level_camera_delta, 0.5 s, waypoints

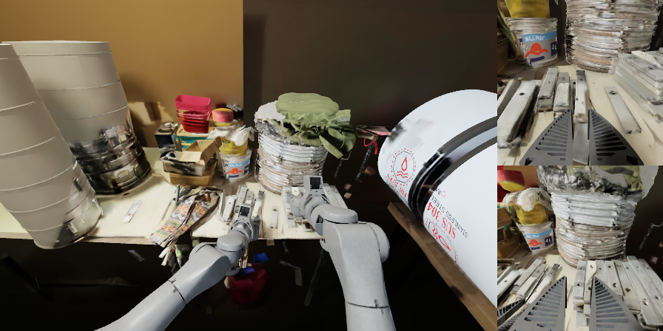R 184 495 573, -2 49 87, 100 0 2, 42. L 26 642 603, 22 50 84, 97 0 -25, 28. Base. Camera 670, 1 54 84, 100 -1 0

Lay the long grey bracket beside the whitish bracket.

R500500500500500500502 L478456506507500492472
